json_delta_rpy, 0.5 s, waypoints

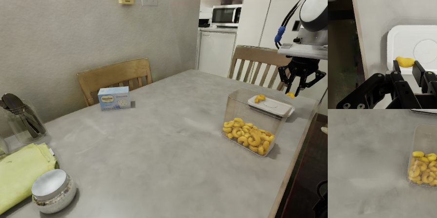R 395 -297 108, -2 0 -100, 99 -11 -2, 25. Camera 350 437 374, 60 -61 -51, -72 -70 -2

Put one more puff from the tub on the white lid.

{"arm": {"position": {"x": 8.4, "y": -8.4, "z": -39.0}, "rotation": {"roll": 0.0, "pitch": -1.2, "yaw": 0.8}}}
